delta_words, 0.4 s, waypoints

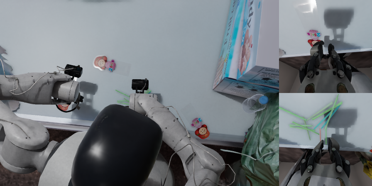R 15 1707 179, 0 100 0, 100 0 -1, 15. L -273 1685 231, -1 100 0, 98 1 -21, 13. Camera 1737, 0 99 15, 100 0 0

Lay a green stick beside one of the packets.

R right 2 down 20 tipaway 0 close 1 L right 0 tipaway 0 open 1
